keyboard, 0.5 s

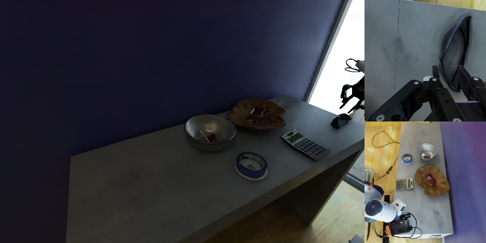R 718 378 691, -13 97 22, 55 26 -80, 30. Camera 458, -1 53 85, 100 1 0

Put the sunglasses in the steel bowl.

> a4 f24 w5 x1
